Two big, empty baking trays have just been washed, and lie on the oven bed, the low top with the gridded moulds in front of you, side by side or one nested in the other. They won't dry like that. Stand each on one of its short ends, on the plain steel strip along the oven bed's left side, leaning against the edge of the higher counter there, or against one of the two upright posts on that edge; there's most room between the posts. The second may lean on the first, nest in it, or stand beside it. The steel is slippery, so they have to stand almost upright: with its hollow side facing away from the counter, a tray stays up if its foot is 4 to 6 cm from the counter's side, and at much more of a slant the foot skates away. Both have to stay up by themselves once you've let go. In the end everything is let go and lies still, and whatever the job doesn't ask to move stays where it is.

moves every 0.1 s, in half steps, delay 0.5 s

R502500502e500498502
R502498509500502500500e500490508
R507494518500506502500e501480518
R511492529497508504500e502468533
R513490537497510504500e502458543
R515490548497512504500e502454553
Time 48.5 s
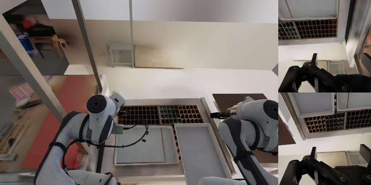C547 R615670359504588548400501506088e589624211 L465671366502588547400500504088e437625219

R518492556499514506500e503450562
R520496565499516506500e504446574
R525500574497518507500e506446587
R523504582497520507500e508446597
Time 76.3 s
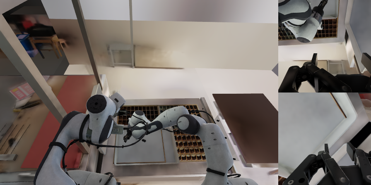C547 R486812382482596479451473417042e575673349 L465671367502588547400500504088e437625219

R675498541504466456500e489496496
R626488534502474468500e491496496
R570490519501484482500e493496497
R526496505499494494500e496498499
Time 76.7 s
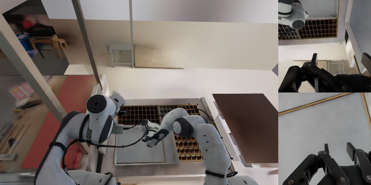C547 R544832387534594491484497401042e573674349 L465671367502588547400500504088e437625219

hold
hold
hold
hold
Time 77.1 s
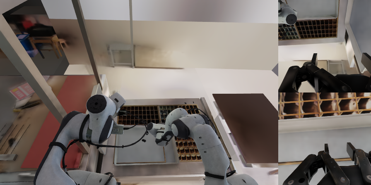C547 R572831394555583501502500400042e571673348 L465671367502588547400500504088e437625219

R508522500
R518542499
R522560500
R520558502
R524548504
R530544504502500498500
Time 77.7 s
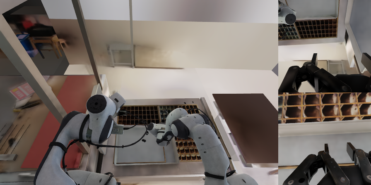C547 R573831394556583501503499400042e571675348 L465671367502588547400500504088e437625219

R544530504
R550516503
R554502504
R557500503
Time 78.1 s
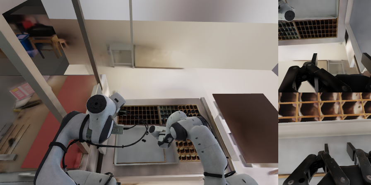C547 R578842393556583501503499400042e572682349 L465671367502588547400500504088e437625219

R561500499
R565502498
R567502499
R563502500
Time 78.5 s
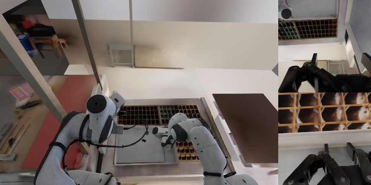C547 R587846394556583501503500400042e575686349 L465671367502588547400500504088e437625219

R559502499
R559502499
R570504497
R561504499
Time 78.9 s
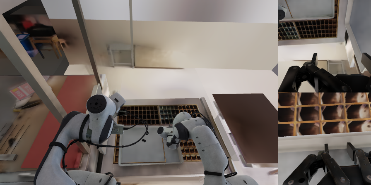C547 R599846395557582501503500400042e579685350 L465671367502588547400500504088e437625219

R559504499
R555504500
R539504499
R500500500
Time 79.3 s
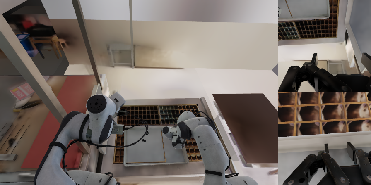C547 R610845395557582502503500400042e584685351 L465671367502588547400500504088e437625219

R500500500
hold
hold
hold
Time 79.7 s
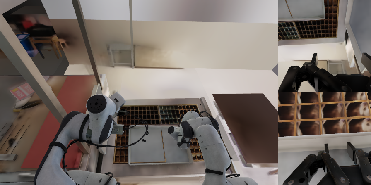C547 R619845395556583501503500400042e588685352 L465671367502588547400500504088e437625219

hold
hold
R488482498
R478462498
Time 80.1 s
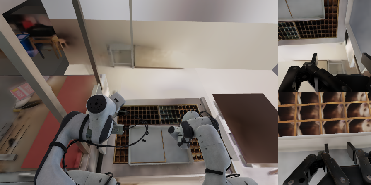C547 R619845395557582502503500400042e588683352 L465671367502588547400500504088e437625219

R449432499500502500500
R431418497502506500500
R426434492504514503500
R436456492505520505500
R442472493504522509500
R438476496504522509500
R432474495505522507500
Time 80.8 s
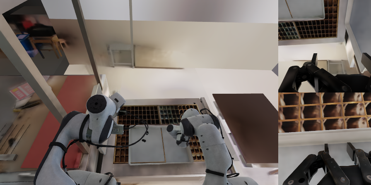C547 R610834396556583501501501400042e586675351 L465671367502588547400500504088e437625219

R430478495507522505500
R460488496504514503500
R462490497504514503500
R448492496505518507500
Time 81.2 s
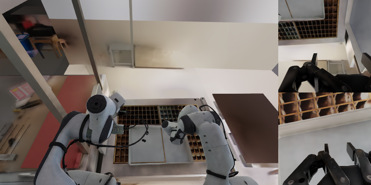C547 R596827395551586497485505401042e582666350 L465671367502588547400500504088e437625219

R425488498507522507500
R455490500504512503500
R460494498504512503500
R447498498505520507500
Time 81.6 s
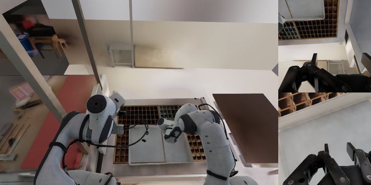C547 R586824394548588493472508404042e580663349 L465671367502588547400500504088e437625219

R425494498506522509500
R455494500504512503500
R460498498504512503500
R447498498505520505500
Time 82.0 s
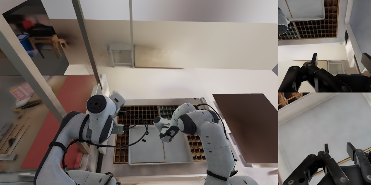C547 R574822394544590492461510409042e578662348 L465671367502588547400500504088e437625219

R423498500507522507500
R456500498504512503500
R457502500504512503500
R449502502505520507500
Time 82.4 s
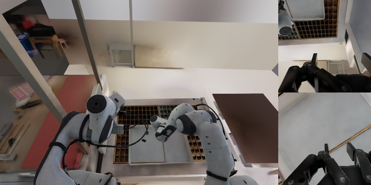C547 R563821393539592490449512415042e575662348 L465671367502588547400500504088e437625219

R423500500506522509500
R454500497504512503500
R460502498504512503500
R447504502505520505500
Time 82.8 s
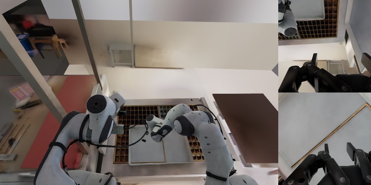C547 R552820393534593489439513422042e572663347 L465671367502588547400500504088e437625219

R425504500507522507500
R453504499506512503500
R457504500506514503500
R449504502505520507500
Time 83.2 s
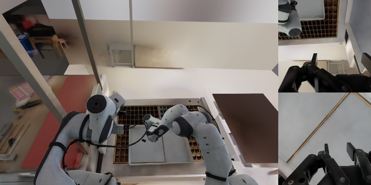C547 R540820393529595488429513431042e569665346 L465671367502588547400500504088e437625219

R425506500506522509500
R454504497504512503500
R457506500506512503500
R448506504505520505500
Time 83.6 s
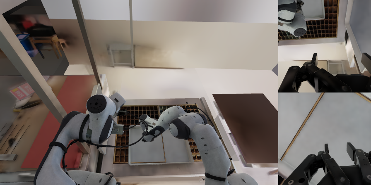C547 R529820392523597489420513441042e566667345 L465671367502588547400500504088e437625219

R424508502507522507500
R452508497504512503500
R457508500506512503500
R450508505507520507500
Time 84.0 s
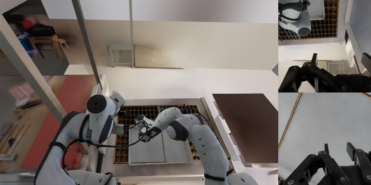C547 R518821392518598490413511452042e562670344 L465671367502588547400500504088e437625219

R424512502506522509500
R452510495504512503500
R457510502504512503500
R450512505505520505500
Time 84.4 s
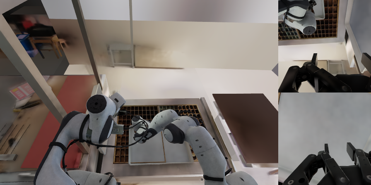C547 R506822392513599491407509464042e558673342 L465671367502588547400500504088e437625219

R435518502507520507500
R452516497506512503500
R469516502506510503500
R478516508504512503500
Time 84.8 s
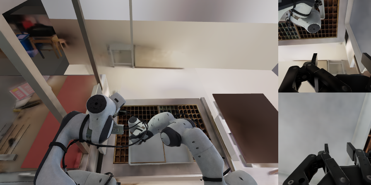C547 R495824391508599494403506476042e553678340 L465671367502588547400500504088e437625219

R475522503504510503500
R476520499504508503500
R481512503504506503500
R489510504504506503500
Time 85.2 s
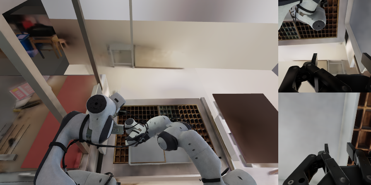C547 R485826391504600497401503487042e550683338 L465671367502588547400500504088e437625219

R489510504
R487512502502504500500
R486510501502506500500
R489508502
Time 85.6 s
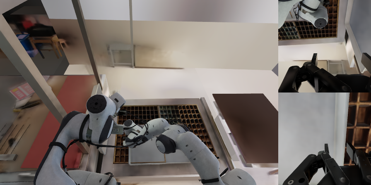C547 R480830391501600498400501493042e548688336 L465671367502588547400500504088e437625219

R494504501
hold
hold
hold
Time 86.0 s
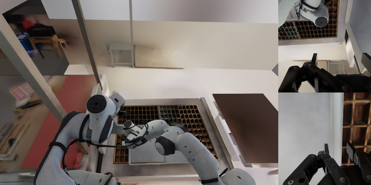C547 R478832391500600499400500497042e547690335 L465671367502588547400500504088e437625219

R500526502
R500544502
R498554502500500498500
R498528502
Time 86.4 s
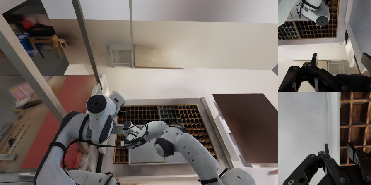C547 R477832391500600500400500498042e547694334 L465671367502588547400500504088e437625219

R495514503
R500514502
R504524503
R500522500
R496514501
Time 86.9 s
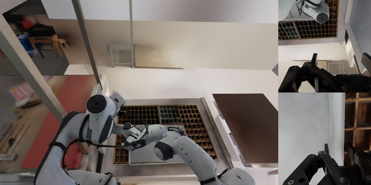C547 R477841391501600500400501498042e547702332 L465671367502588547400500504088e437625219

R498512500
R500514502
R500516500
R498510500
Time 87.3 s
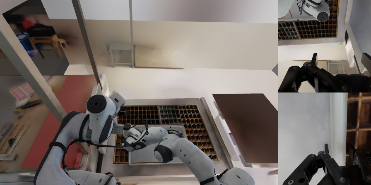C547 R477844392502600500400502498042e547707330 L465671367502588547400500504088e437625219

R498504500
hold
Re493496497
Re493496497
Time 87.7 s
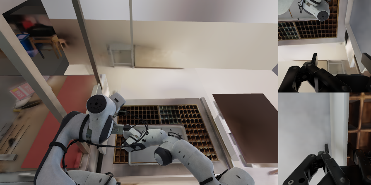C547 R477847392502600500400502498042e547711328 L465671367502588547400500504088e437625219

hold
hold
R504500503
hold
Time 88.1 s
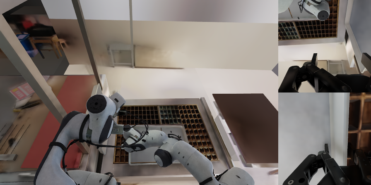C547 R477848392502600500400502498042e547713327 L465671367502588547400500504088e437625219

R496498497
hold
hold
hold
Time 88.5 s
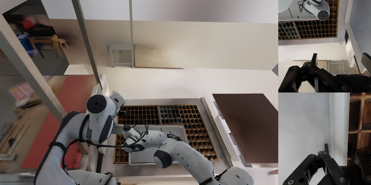C547 R478848392502600500400502498042e546713326 L465671367502588547400500504088e437625219

hold
hold
R500500500500500500460
R500500500500500500460
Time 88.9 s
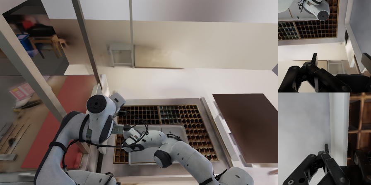C547 R477847392502600500400502498042e546713326 L465671367502588547400500504088e437625219

R500500500500500500460
R500500500500500500469
R500500500500500500478
R500500500500500500480
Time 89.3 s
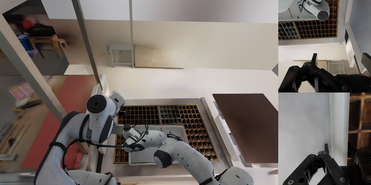C547 R477847392502600500400502498040e546713326 L465671367502588547400500504088e437625219

R500500500500500500480
R500500500500500500480
hold
hold
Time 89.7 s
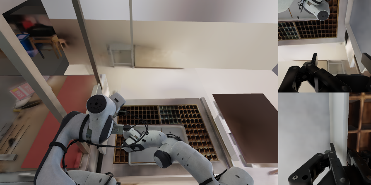C547 R477847391501600500400501498020e546711327 L465671367502588547400500504088e437625219

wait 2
R499476504501502496490
R499454506501502494490
R497412514500504490490
R495386517500504488482
R492378519500504488483
R493382517500504490486
R494390523501506506488
R496388532501508518489
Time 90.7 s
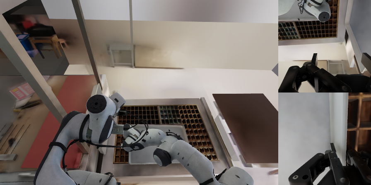C547 R477840393505600500400505499017e544703328 L465671366502588547400500504088e437625219

R499386536499508526489
R498388534499508524489
R489390535501508525490
R487390534501508525490
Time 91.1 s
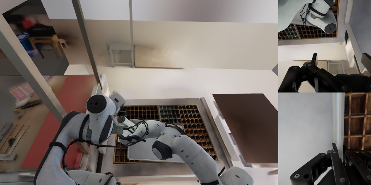C547 R476816398511599500401511502011e544683332 L465671366502588547400500504088e437625219

R491388539503508527490
R492390541503508527490
R489388539503508527490
R485388536503508527490
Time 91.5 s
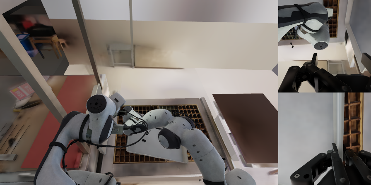C547 R476793406494600501401494509011e552664337 L465671366502588547400500504088e437625219

R482384533505508529490
R480384529506508532490
R477382522506506532490
R474380518508502534490
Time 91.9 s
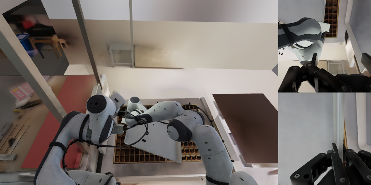C547 R476772415477597504404476515011e561650338 L465671366502588547400500504088e437625219

R470378507507500536490
R467378502509498538490
R465386491509494538490
R460388486509492540490
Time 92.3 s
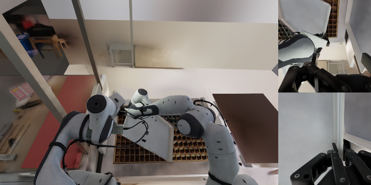C547 R473749422458590510412457520011e571641338 L465671366502588547400500504088e437625219

R461394482507490540490
R459398482507488540490
R459410482505486540490
R456416484505484540490
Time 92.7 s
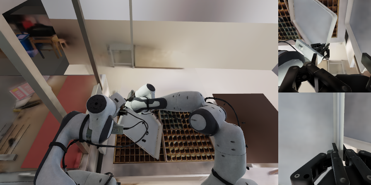C547 R467727423437576513425435516011e583636338 L465671366502588547400500504088e437625219

R459430488503486535490
R467438494502488531490
R471448492501490525490
R475454493502492523490
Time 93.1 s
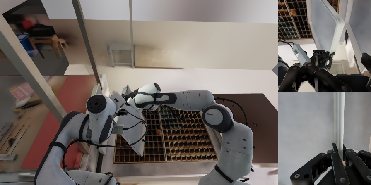C547 R460709418419557510443418507011e594639341 L465671366502588547400500504088e437625219

R483464495501494516490
R486470497501496514490
R492474500500498508490
R495474503501500506490
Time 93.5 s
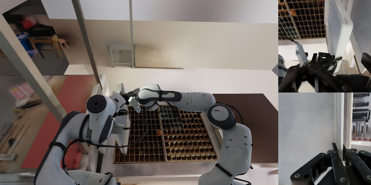C547 R453700415408539502461408502011e601650346 L465671366502588547400500504088e437625219

R497474506
R497474506
R497474506
R497476506
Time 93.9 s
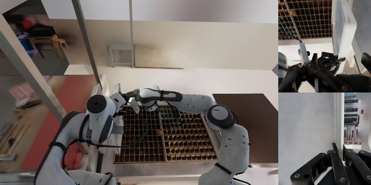C547 R451699414405532499468405501011e603656348 L465671366502588547400500504088e437625219

R499482504
R500494500
hold
hold
R500496500
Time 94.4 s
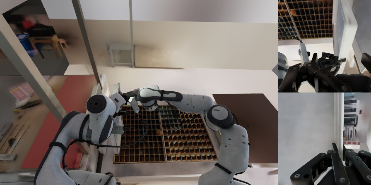C547 R450697414405531499469405500011e603656348 L465671366502588547400500504088e437625219

hold
hold
hold
hold
R484502501
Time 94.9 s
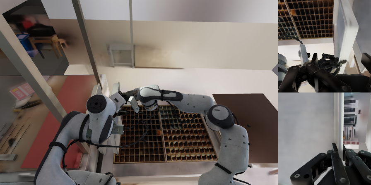C547 R450696414405531499469405500011e603656348 L465671366502588547400500504088e437625219

R469506502500500502490
R442510505501500504490
R428514507
R450510507502500502490
R452506507499500504490
R449506509
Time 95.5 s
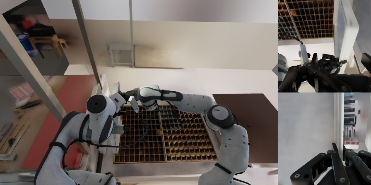C547 R448696414405530499470405501011e600657349 L465671366502588547400500504088e437625219

R454508506501500504490
R447508502
R457504504
R469502502
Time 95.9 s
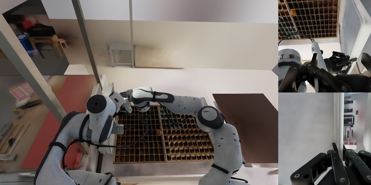C547 R437698415404528499472404501011e590663350 L465671366502588547400500504088e437625219

R467504500
R472504499
R475502501
R476502499
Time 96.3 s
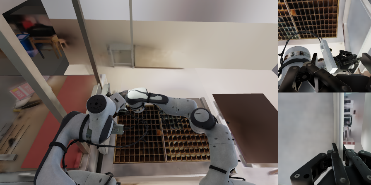C547 R428700415403526499474403500011e582667350 L465671366502588547400500504088e437625219

R480500500
R488500500
R494506499
R498510500
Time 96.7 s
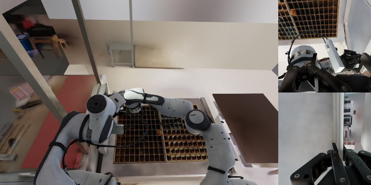C547 R422701415403526499474403500011e577668349 L465671366502588547400500504088e437625219

R498514498
R496514497
R497516495
R497516495
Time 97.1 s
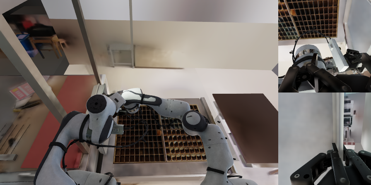C547 R420702415403526499474403500011e574670348 L465671366502588547400500504088e437625219

R499516496
R499516496
R499516496
R499516496
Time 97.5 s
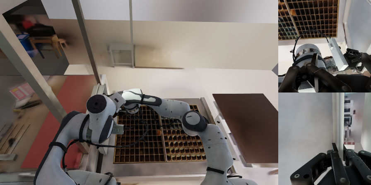C547 R420703416403525499475403501011e573670348 L465671366502588547400500504088e437625219

R499516496
R499516496
R499516496
R499516496500500498531
R499514496500500498531
R503514496500500498530
R506508501500500498522
R522498500500500498514
R537492499500498498506
